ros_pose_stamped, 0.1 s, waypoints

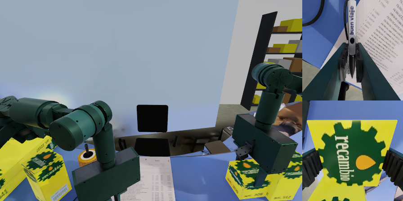R 381 -299 72, -1 -1 -100, 99 12 -1, 73. L 303 109 20, -1 0 -100, 55 -83 0, 11. Base. Camera 43 1 451, 93 1 -38, 1 -100 -1
right_pose: {position: {x: 0.3809, y: -0.2992, z: 0.0719}, orientation: {x: -0.663, y: -0.749, z: 0.005, w: 0.001}}
right_gripper: {position: 0.0726}
left_pose: {position: {x: 0.3034, y: 0.1086, z: 0.0196}, orientation: {x: 0.957, y: 0.290, z: -0.004, w: 0.001}}
left_gripper: {position: 0.0112}
base: {forward: 0.0000, left: 0.0000, turn_left: 0.000}

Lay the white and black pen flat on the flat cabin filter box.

right_pose: {position: {x: 0.3816, y: -0.2933, z: 0.0895}, orientation: {x: -0.660, y: -0.751, z: -0.002, w: 0.001}}
right_gripper: {position: 0.0712}
left_pose: {position: {x: 0.3076, y: 0.1225, z: 0.0484}, orientation: {x: 0.957, y: 0.291, z: -0.004, w: -0.001}}
left_gripper: {position: 0.0082}
base: {forward: -0.0003, left: 0.0004, turn_left: 0.000}
